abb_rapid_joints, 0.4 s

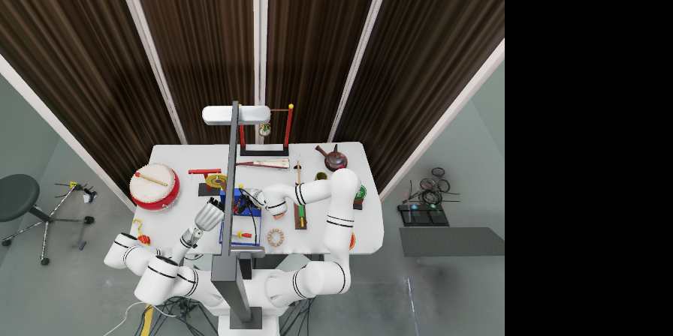R joints 96 -59 35 -116 74 52 -49, 293 46 268, -36 77 -53, 84 2 -54, 21, tips -9 96 114, -26 115 144, -23 74 84, -38 78 71, -54 82 61. L joints -27 -97 0 -84 120 97 57, 316 90 286, 76 -49 -42, 6 -60 80, 38, tips -5 91 121, 11 122 149, 15 79 82, 32 81 74, 49 84 68. Camera -158 -37 1309, 53 2 -85, 1 -100 -2
T_ROB_R: MoveAbsJ [96.3,-59.1,35.5,-115.8,74.2,52.4,-49.1], vmax, fine, tool0;
T_ROB_R: g_MoveTo 20.7;
T_ROB_R: Set_thumb [-9.1,95.9,114.2];
T_ROB_R: Set_index [-26.2,114.7,143.9];
T_ROB_R: Set_middle [-23.4,73.7,84.4];
T_ROB_R: Set_ring [-37.6,78.0,70.7];
T_ROB_R: Set_little [-54.1,82.3,60.9];
T_ROB_L: MoveAbsJ [-26.7,-96.8,-0.1,-83.6,120.3,97.1,56.8], vmax, fine, tool0;
T_ROB_L: g_MoveTo 38.1;
T_ROB_L: Set_thumb [-4.8,90.8,121.4];
T_ROB_L: Set_index [11.3,122.2,149.3];
T_ROB_L: Set_middle [15.1,79.5,82.4];
T_ROB_L: Set_ring [32.1,80.9,74.5];
T_ROB_L: Set_little [49.1,84.3,67.6];

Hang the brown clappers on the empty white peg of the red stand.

T_ROB_R: MoveAbsJ [96.5,-59.3,35.7,-115.7,74.3,52.5,-49.0], vmax, fine, tool0;
T_ROB_R: g_MoveTo 0.0;
T_ROB_R: Set_thumb [-9.1,95.8,114.3];
T_ROB_R: Set_index [-26.2,114.5,143.9];
T_ROB_L: g_MoveTo 35.9;
T_ROB_L: Set_thumb [-4.8,90.5,121.7];
T_ROB_L: Set_index [11.3,122.6,149.4];
